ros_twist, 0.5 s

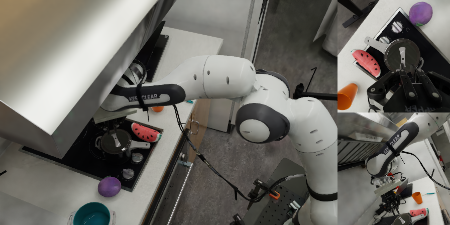R 711 176 330, -4 8 -100, 52 86 5, 21. Camera 113 606 1243, 40 -51 -76, -79 -62 0

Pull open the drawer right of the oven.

twist: {linear: {x: -0.095, y: -0.179, z: -0.003}, angular: {x: 0.09, y: -0.19, z: -0.21}}
gripper: {position: 0.021}
